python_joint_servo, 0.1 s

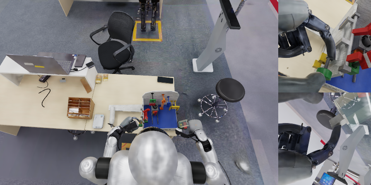R joints 12 -28 4 -129 64 44 12, 323 -313 168, 14 -16 -98, 99 11 12, 43, tips 48 117 111, 43 171 116, 15 109 55, -1 115 59, -24 114 57. L joints 9 -3 -13 -123 -25 -37 20, 300 73 246, -1 -83 -56, -100 3 -3, 28, tips 41 -120 91, 44 -145 128, 17 -105 64, 1 -110 63, -23 -110 63. Camera -19 39 1316, 47 3 -88, 4 -100 -1
right.servo_j([0.205, -0.497, 0.068, -2.250, 1.117, 0.768, 0.206])
right.gripper.move(0.043)
right.move_thumb(0.048, 0.117, 0.111)
right.move_index(0.043, 0.171, 0.116)
right.move_middle(0.015, 0.109, 0.055)
right.move_ring(-0.001, 0.115, 0.059)
right.move_little(-0.024, 0.114, 0.057)
left.servo_j([0.151, -0.051, -0.220, -2.153, -0.443, -0.646, 0.348])
left.gripper.move(0.028)
left.move_thumb(0.041, -0.120, 0.091)
left.move_index(0.044, -0.145, 0.128)
left.move_middle(0.017, -0.105, 0.064)
left.move_ring(0.001, -0.110, 0.063)
left.move_little(-0.023, -0.110, 0.063)

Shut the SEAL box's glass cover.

right.servo_j([0.226, -0.519, 0.044, -2.206, 1.110, 0.720, 0.174])
right.gripper.move(0.047)
right.move_thumb(0.048, 0.118, 0.110)
right.move_index(0.043, 0.170, 0.116)
left.gripper.move(0.030)
